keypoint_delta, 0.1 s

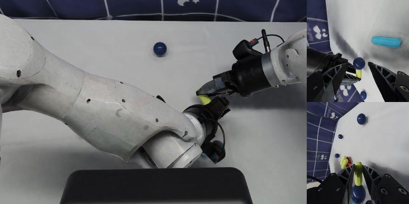R 126 821 453, -81 59 -1, 56 76 32, 18. L 137 808 397, 43 71 55, -64 67 -36, 52. Camera 867, 1 88 47, 100 -1 0

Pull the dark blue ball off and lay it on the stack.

R500500500510513505490486494 L502505503497503498503497501
